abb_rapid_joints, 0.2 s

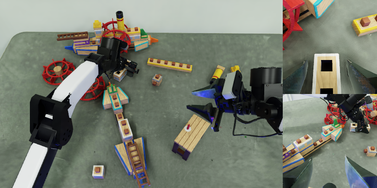R joints 2 81 59 -24 -55 -42, 347 -151 206, 35 83 -43, 92 -39 0, 45. L joints -19 158 145 -31 8 8, 646 53 27, 61 -36 -71, -51 -86 0, 57. Camera 5 -8 708, 58 0 -81, 1 -100 0
T_ROB_R: MoveAbsJ [2.4,81.1,59.4,-23.8,-55.4,-41.9], vmax, fine, tool0;
T_ROB_R: g_MoveTo 45.2;
T_ROB_L: MoveAbsJ [-19.3,158.4,145.3,-30.8,7.6,8.2], vmax, fine, tool0;
T_ROB_L: g_MoveTo 57.1;

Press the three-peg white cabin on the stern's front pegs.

T_ROB_R: g_MoveTo 46.4;
T_ROB_L: MoveAbsJ [-19.3,158.5,145.3,-30.9,7.6,8.2], vmax, fine, tool0;
T_ROB_L: g_MoveTo 57.3;
